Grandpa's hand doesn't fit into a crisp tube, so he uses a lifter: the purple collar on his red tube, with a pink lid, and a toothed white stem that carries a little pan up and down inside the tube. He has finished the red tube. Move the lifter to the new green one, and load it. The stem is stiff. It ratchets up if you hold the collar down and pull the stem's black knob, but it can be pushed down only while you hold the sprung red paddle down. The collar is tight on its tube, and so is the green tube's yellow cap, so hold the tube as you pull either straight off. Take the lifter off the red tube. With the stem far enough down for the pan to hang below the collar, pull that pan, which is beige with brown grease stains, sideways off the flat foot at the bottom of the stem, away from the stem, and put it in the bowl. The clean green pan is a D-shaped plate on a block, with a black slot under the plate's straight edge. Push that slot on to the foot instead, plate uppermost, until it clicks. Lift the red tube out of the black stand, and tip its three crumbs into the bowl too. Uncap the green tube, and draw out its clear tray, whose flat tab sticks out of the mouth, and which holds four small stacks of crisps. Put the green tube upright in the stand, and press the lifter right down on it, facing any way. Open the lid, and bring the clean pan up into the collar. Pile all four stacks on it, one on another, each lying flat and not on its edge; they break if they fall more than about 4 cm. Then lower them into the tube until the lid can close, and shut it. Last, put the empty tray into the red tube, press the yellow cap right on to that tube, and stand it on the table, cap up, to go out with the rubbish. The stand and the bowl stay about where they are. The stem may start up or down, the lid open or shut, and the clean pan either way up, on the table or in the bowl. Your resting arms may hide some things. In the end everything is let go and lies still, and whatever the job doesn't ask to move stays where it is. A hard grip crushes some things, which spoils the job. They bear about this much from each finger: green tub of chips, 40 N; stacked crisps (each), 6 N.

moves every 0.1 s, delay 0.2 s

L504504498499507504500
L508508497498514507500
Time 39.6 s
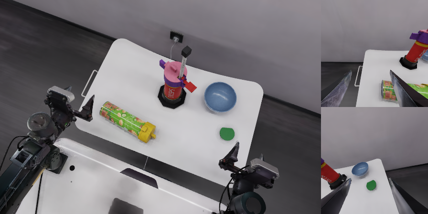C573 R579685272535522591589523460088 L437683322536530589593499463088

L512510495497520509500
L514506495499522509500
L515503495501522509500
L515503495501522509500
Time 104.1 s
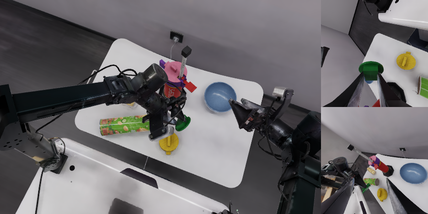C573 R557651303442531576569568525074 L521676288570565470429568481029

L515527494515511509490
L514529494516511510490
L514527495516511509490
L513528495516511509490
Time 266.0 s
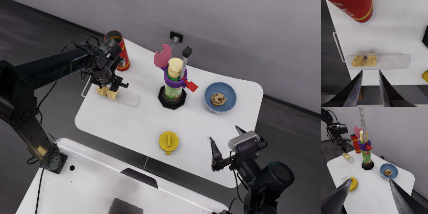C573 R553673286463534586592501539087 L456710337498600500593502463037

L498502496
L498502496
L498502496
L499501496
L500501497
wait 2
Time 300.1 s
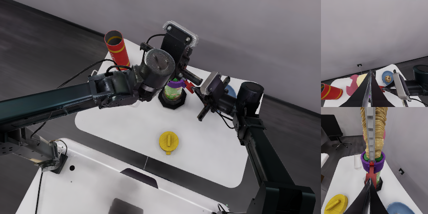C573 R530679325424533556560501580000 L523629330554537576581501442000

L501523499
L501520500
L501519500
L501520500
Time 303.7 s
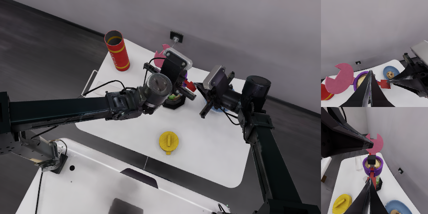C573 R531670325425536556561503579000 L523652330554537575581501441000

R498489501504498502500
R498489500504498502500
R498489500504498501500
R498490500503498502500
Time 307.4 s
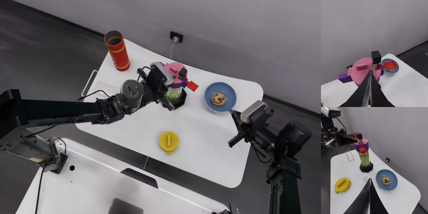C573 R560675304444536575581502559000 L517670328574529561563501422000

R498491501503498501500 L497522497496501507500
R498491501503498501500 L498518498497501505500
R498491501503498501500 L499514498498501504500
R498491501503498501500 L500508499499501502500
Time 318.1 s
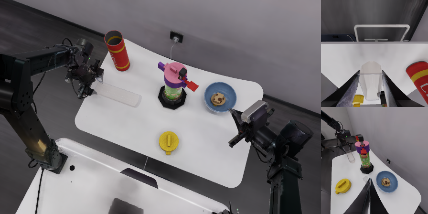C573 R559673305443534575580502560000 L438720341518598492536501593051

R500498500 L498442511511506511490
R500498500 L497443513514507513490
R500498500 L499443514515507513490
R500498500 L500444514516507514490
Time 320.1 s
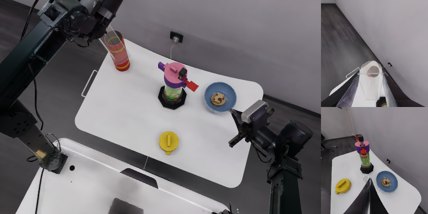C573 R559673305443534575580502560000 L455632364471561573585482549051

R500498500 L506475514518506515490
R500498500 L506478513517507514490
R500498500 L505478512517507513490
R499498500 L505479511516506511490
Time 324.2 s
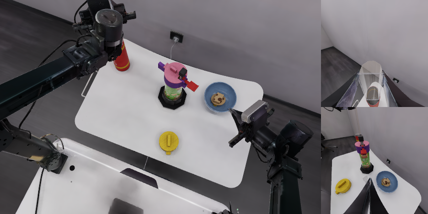C573 R559673305443534575580502560000 L462634372475521595597502525050

R500498500 L500522500
R500498500 L500530501
L500535501
R500498500 L500536501
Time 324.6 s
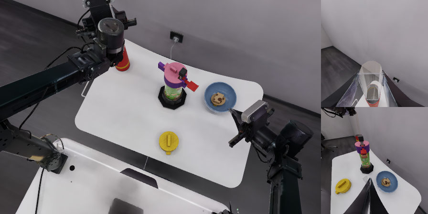C573 R559673305443534575580502560000 L462641371475520595597501525050

R500498500 L501536501
R500498500 L501536501
R499498500 L501536501
L500536501
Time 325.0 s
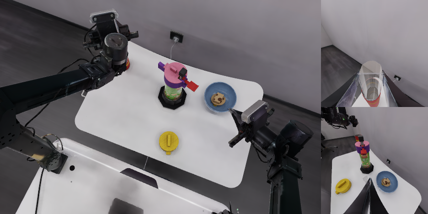C573 R559673305442534575580502560000 L462656371474521594597502526050

L500531501
L501525501
L501520501
L501519501
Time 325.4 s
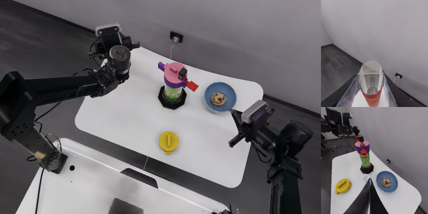C573 R559673305442533575580502560000 L462669371474521594597501526050

L501511501
L501504501
hold
hold
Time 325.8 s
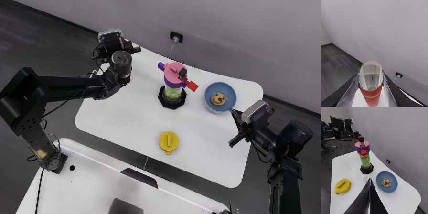C573 R559673305442533575580502561000 L462675371474520594597501526050

hold
hold
hold
L500501500500501501505
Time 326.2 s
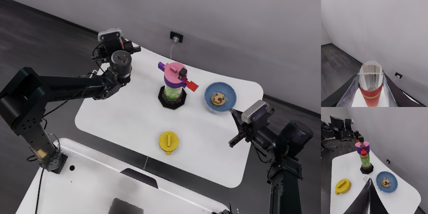C573 R559673305442533575580502561000 L462675372474520595597500526050

hold
hold
hold
hold
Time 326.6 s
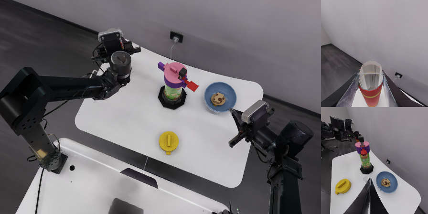C573 R559673305442533575580502561000 L462675372475520595597501525051

L500500500500500500517
L500500500500500500517
L500500500500499500511
hold
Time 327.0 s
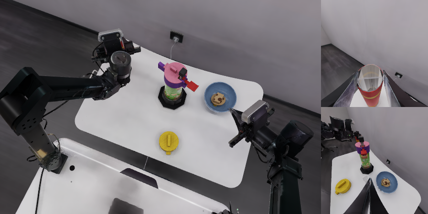C573 R559673305442533575580502561000 L462675372475520595597501525061

hold
hold
hold
L501491488
L505484475
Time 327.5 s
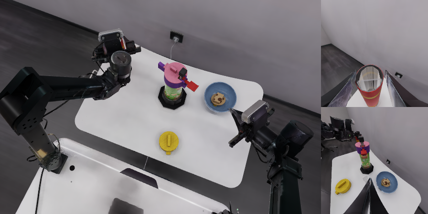C573 R559673305442533575580502561000 L462675372475520595597501525067

L507477468
L506478468
L502488480
L499497492
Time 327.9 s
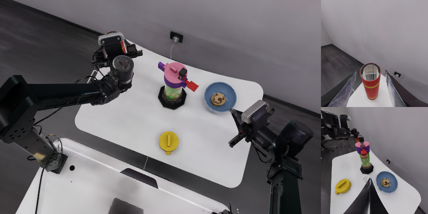C573 R559673305442533575580502561000 L464668363475519595597501525067

L499502498
L498501499
hold
hold
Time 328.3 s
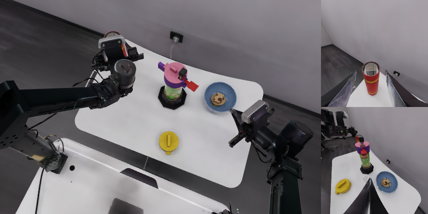C573 R559673305442533575580502561000 L465667360475520595597501525067

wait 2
L506506488497501499500
L513511476495502499500
L518515469493503499500
L511510479496502499500
L510510479496501499490
L513512474495502499490
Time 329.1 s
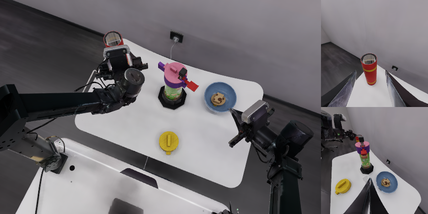C573 R559673305442533575580502561000 L470671352478526594597503522067

L517515469494503500494
L509512479495501500500
L509512479496500500500
L513513475495501500500
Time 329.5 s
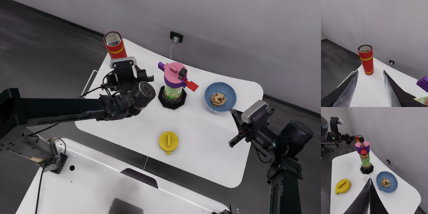C573 R559673305442533575580502561000 L475675342482532593598503518057

L516517469494502500500
L508512479496501500500
L508512478495501500493
L513514474494502500493
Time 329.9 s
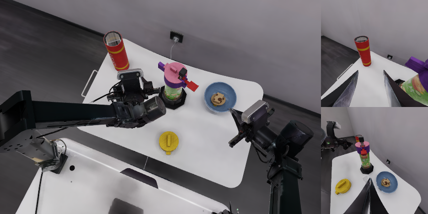C573 R559673305442533575580502561000 L480680333484538591599503516057

L517518467493504501500
L509513478495502501500
L509512479495501500500
L512514474494502500500
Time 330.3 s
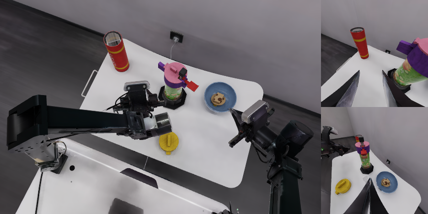C573 R559673305442533575580502561000 L486684324487543589599503513051

L515518467492503501500
L509513478494502501500
L508512479495502501493
L512514474494502501493
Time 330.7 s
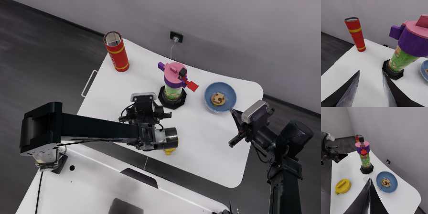C573 R559673305442533575580502561000 L491689315490550586600503509051

L515518467493503501500
L508512478495502501500
L508511479495502501500
L512513474494502501500
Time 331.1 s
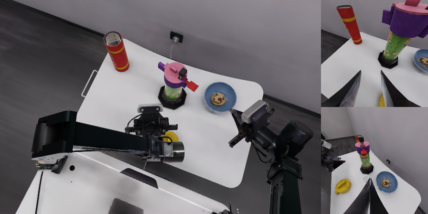C573 R559673305442533575580502561000 L497694306494555583600502506044

L515518467492503502500
L507513478495502502500
L507511479495502502493
L511513474494502502493
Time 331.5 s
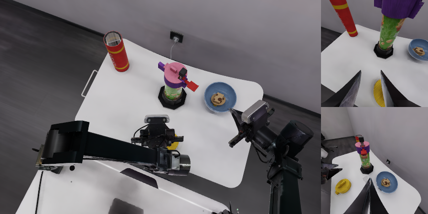C573 R559673305442533575580502561000 L502699297497561579600501503044

L513516469493503502500
L507512478495502502500
L505509483496501502500
L505509484497501502500
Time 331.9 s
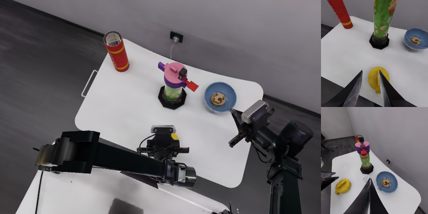C573 R559673305442533575580502561000 L507703287500567575600501500038

L504509483497502502500
L503507486497502502500
L502505490498501502500
L501505492
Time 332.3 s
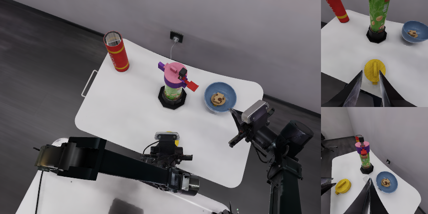C573 R559673305442533575580502561000 L510706282501569572600500498038

L500505492498501503500
L500505492498501502500
L500504492498501502500
L500505492
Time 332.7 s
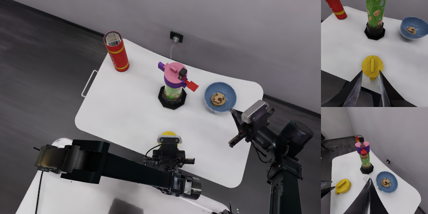C573 R559673305442533575580502561000 L512708279502571570600500497038

L499503494
L497502497
L496501499
L496501499
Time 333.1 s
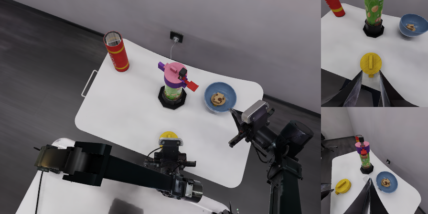C573 R559673305442533575580502561000 L513709277502572570600500497038

L496501499
L496501499
L496501499
L496501499
L497501499
L498501499
hold
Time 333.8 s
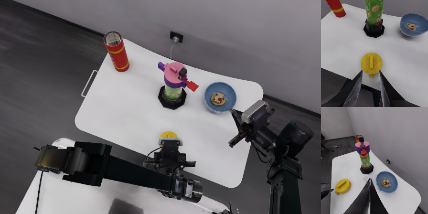C573 R559673305442533575580502561000 L513709277502572569600501497038

hold
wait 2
L501508508
L501516516
L502518519
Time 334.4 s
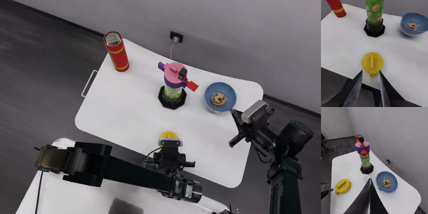C573 R559673305442533575580502561000 L512709277501572569600502497038

L503516518
L504514516
L504514515
L504508511
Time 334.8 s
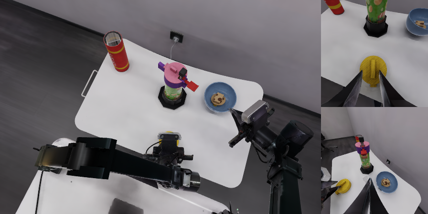C573 R559673305442533575580502561000 L512716283500572569600502498038

L504502505
L503499502501500499463
L502498502501500499463
L502498502501500499478
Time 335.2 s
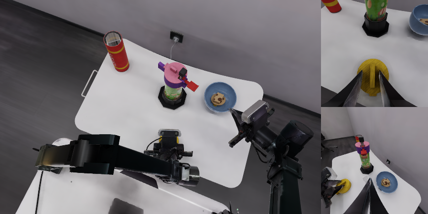C573 R559673305442533575580502561000 L512719286500573569600502497030

L502498502501500499492
L502498502501500499492
L502498502501500499492
L502498502
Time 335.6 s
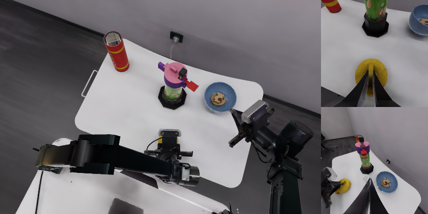C573 R559673305442533575580502561000 L512719286500573569600502497010

L502498502
L501498502
L501498501
L501499501
L501498501
L500475503
L499452504
L490445520
L481453535
L474463545
L475465546
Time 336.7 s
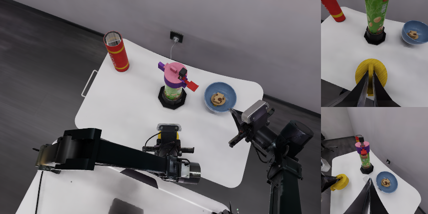C573 R559673305442533575580502561000 L510704290502573568600501497010

L477466545502502499491
L477467545
L481472538
L484477531
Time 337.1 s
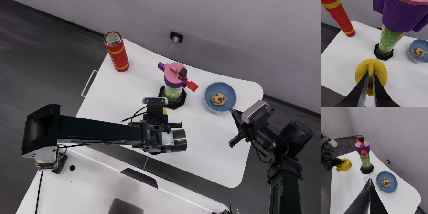C573 R559673305442533575580502561000 L499692308500572569600502499010

L486481526
L492487518
L492487518
L488485522500502500491
